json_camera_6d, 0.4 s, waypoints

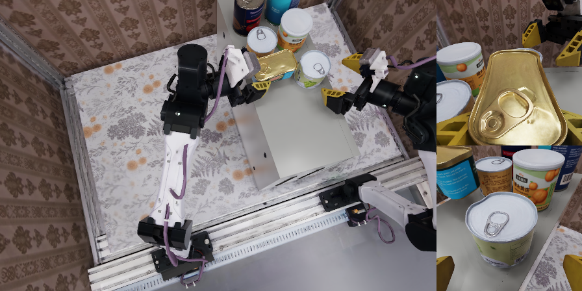R 284 -165 668, -74 -46 48, 61 -77 20, 93. L 100 -168 643, 92 -29 26, 35 92 -18, 52. Camera 1006, 0 -24 -97
{"right": {"position": [0.284, -0.165, 0.668], "rotation": [-0.279, -0.438, -0.854, 0.607, -0.770, 0.197], "gripper": 0.093}, "left": {"position": [0.100, -0.168, 0.643], "rotation": [0.183, -0.258, -0.949, 0.346, 0.920, -0.184], "gripper": 0.052}}

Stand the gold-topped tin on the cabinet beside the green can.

{"right": {"position": [0.284, -0.165, 0.668], "rotation": [-0.279, -0.439, -0.854, 0.608, -0.769, 0.197], "gripper": 0.093}, "left": {"position": [0.101, -0.158, 0.687], "rotation": [0.201, -0.316, -0.927, 0.354, 0.906, -0.233], "gripper": 0.012}}
